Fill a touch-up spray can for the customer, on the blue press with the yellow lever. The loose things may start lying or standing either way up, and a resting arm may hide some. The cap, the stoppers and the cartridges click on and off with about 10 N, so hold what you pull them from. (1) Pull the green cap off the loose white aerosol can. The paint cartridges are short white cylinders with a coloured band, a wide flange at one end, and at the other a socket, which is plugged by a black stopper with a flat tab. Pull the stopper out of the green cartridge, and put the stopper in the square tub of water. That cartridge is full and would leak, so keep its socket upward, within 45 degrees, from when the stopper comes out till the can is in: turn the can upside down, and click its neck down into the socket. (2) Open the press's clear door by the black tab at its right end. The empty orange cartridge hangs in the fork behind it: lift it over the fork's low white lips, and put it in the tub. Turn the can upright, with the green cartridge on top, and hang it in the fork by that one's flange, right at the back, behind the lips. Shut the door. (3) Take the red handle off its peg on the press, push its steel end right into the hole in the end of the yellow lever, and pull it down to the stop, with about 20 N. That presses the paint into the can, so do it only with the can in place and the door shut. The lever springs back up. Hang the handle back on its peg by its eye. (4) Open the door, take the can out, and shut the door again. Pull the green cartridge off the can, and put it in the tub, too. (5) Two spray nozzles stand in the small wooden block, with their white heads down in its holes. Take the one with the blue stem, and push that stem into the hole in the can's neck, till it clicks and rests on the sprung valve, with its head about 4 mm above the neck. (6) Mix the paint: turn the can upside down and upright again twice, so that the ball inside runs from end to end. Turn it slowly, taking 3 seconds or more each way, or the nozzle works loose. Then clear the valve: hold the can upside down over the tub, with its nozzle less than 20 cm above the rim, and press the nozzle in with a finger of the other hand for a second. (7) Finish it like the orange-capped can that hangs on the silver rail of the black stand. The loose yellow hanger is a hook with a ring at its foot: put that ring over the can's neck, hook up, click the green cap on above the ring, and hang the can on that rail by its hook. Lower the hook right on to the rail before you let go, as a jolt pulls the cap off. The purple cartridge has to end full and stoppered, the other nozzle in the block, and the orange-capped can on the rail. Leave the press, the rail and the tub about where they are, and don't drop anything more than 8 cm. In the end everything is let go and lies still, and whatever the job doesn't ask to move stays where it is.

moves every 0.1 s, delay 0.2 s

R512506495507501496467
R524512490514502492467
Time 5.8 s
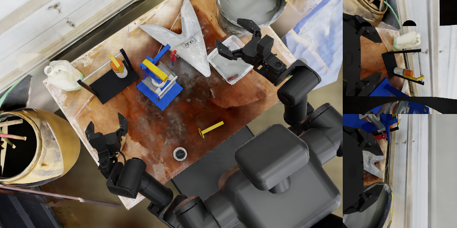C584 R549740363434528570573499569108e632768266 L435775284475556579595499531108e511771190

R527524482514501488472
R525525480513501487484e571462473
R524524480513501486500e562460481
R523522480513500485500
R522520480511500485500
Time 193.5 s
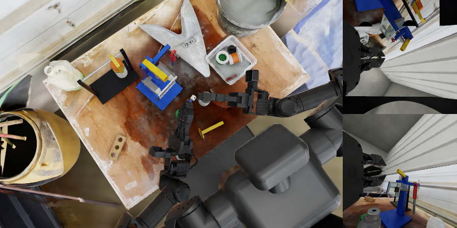C584 R529744297406467503468593517036e670731304 L517740291516471594554423466005e470741167

R499498501
R499498501
R499498501
R499498501
R499498501
R499498501
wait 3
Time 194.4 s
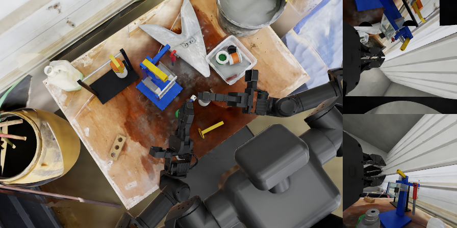C584 R529743297406467503468593517036e669732303 L518739291516470594554423466005e470741167

hold
R494497501
R489495501499500500500
R488493501
R491495501
R495497501
R496498500
R494498500
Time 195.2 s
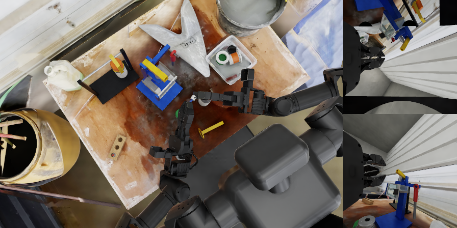C584 R524741298406466503468593517036e667735303 L518739291516470594554423466005e470741167

R493497500
R493497501
R494497501
R497498500
hold
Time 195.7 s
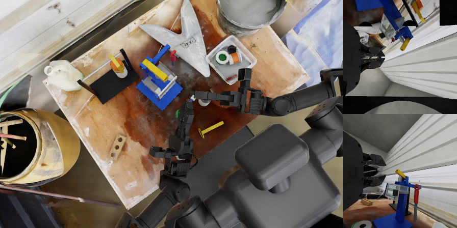C584 R521741298406467504468593517036e665737303 L518739291516470594554423466005e470741167

R500500500500500501464
R500500500500500501464
R500500500500500500474
R500500500500500500485
R500500500500500500485
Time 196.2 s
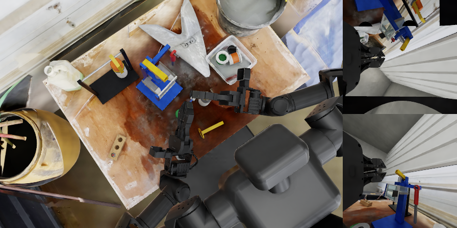C584 R521740298406466504467593517016e664738303 L518740291516470594554423466005e470741167

R501500500500500500485
R501500500
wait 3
R500501500 L500500500500500499520
L500500500500500499520
L499501500500500500516
L499501501500500500507
L498502501
L498502501
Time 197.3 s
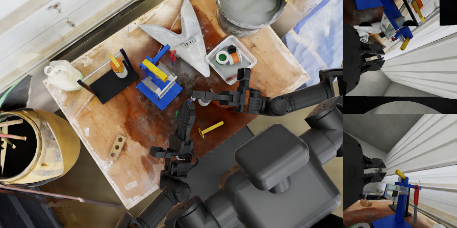C584 R521740298406466503467593517016e664738303 L518739291516470594553423466022e470741167

L499501501
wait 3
L498503495
L497504490
R501501501501501498490 L495509478
R502502502503501497490 L494511469500501501500
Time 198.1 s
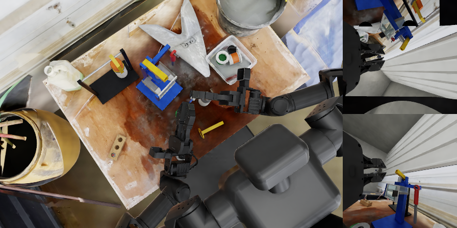C584 R521740298406466504467593517016e664738303 L518739290516469594553423465024e470741166

R503501501 L496510477
R506504506506503494490 L498509493499505507540
R509507510512506490490 L500508501499509513540
R511509511514505489490 L500509509499508517540
R511510511513504489490 L503510513499507518523
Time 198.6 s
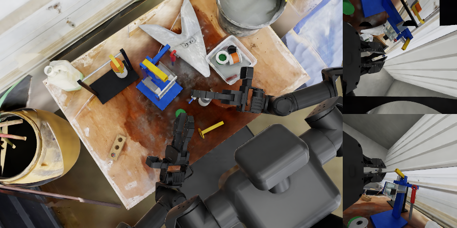C584 R522742300404473505475593526016e666735304 L517743280525471592556427462043e467733161

R511509512514504489490 L505513513499507519511
R511508511514504489490 L505515512499507518500
R511507512514504488490 L505518512499506518500
R511507512514503488490 L506519511500506518500
R510506512514501489490 L506521510499506518500
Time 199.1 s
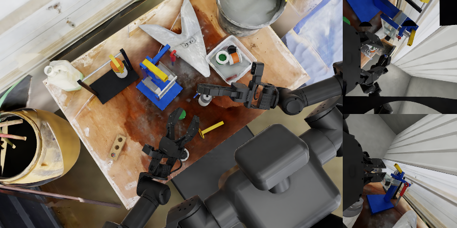C584 R528747305401492508497586551016e671724307 L520750286545484588571446454073e462728164

R510507512514501489490 L506523510499506518500
R510506512515501488490 L506525509499506518500
R510507512515500488490 L506527509499507518500
R510505512515499488490 L506530508499507517500
R510506512514499488490 L507531509499506517500e502511509
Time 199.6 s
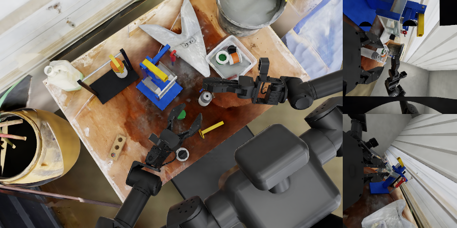C584 R533752311401511511516569571016e674712311 L526763290558504581578470445073e461728168

R509504512513498489490 L508533508499506516500e504513509
R508505511513498490490 L508532508499506515500
R506502509510498493490 L505525506498504511500
R505502507508498494490 L508521509499503508500
R506503508508498492490 L513526512499503508500
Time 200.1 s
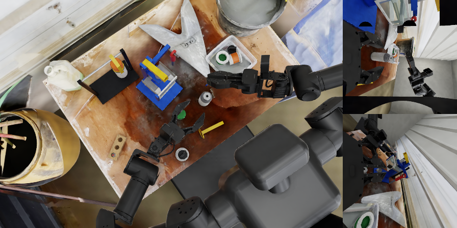C584 R538756316405528513525546585016e675700312 L530779293564524574577492436073e461734174

R506503508508498492490 L514526513498503507500
R503500506506499496490 L507517509499502505500
R505502507508497494490 L501506504
R509506510512496489490 L499502501
R509504513513496489490
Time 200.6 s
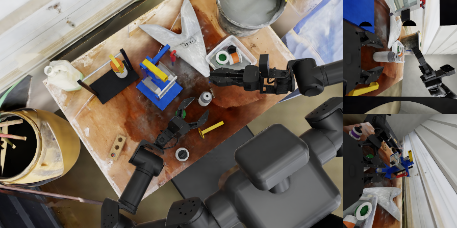C584 R541759319408538513527532591016e676694312 L536789298564532570574500433073e463739181

R506502510510496491490
R505501509508496492490
R503499506505498496490
R502499505504498497490
R503501504505498496490
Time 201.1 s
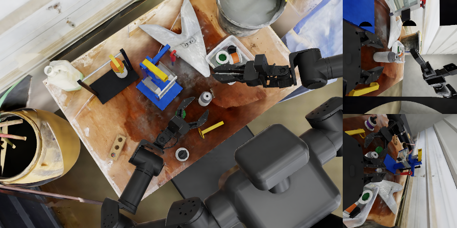C584 R545762324415551515524512596016e676688312 L536789298564532570574500433073e463739181

R503500506506498495490
R504501505505497495490e497491502
R504500506505497496490e497491502
R503503503503498497490
hold
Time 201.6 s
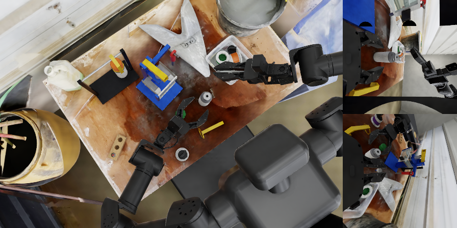C584 R546763326418555515521503598016e675686312 L536790298564532570574500433073e463739181

hold
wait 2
L506503507
L511505513
L509504510
L506504507
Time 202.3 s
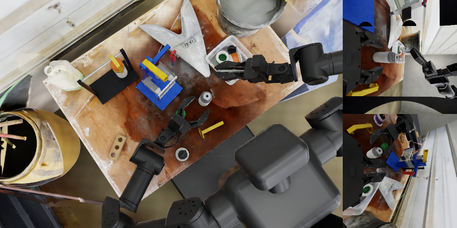C584 R547763327419557516519500598016e675685312 L536790300564533570574500433073e463740182

L506504508
L507503508
L505503506
L503503504
L503502504
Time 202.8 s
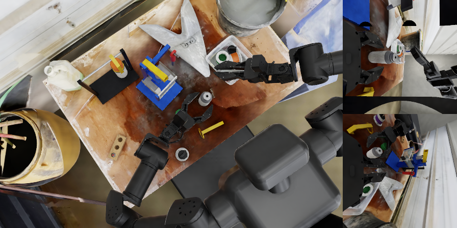C584 R547763327419557516519500598016e675685312 L541792305564532570574500433073e466744187

L504502505
L504502505
L503502504
L501502502
hold
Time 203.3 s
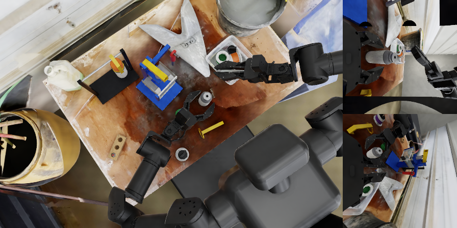C584 R547763327419557516519500598016e675685312 L543793307564532570574500433073e467746189

L500500500500499500460
L500499500500499500460
L501499499500500500460
L500500499500500500460
L500500499500500500460
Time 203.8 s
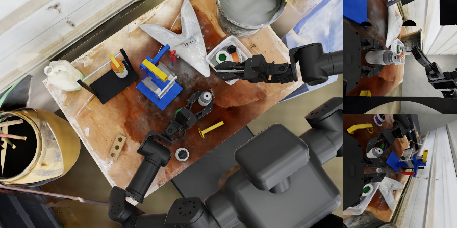C584 R547763327419557516519500598016e675685312 L543794307563533570574500433049e467747189

L500499499500500500460
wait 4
R496499492
R492499483
R489498477
R489498478
